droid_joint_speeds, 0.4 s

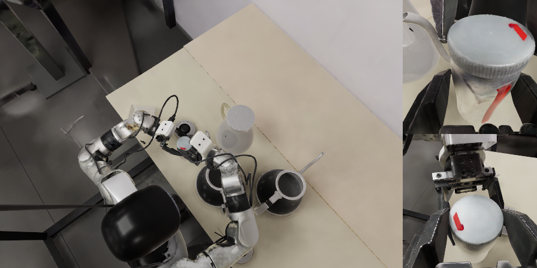R joints -84 -19 54 12 54 30 46, 223 163 176, -31 85 -43, 94 33 -2, 50. L joints 12 56 28 -22 -42 24 -66, 221 169 132, 43 -82 -38, -88 -47 1, 50. Camera 102 -88 996, 21 29 -94, 81 -59 0

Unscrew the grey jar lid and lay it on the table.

[-0.22, 0.37, 0.06, 0.97, -0.21, -0.58, 0.90, 0.89, -0.28, 0.12, -0.23, 0.34, 0.05, -0.20, -0.35, 0.91]
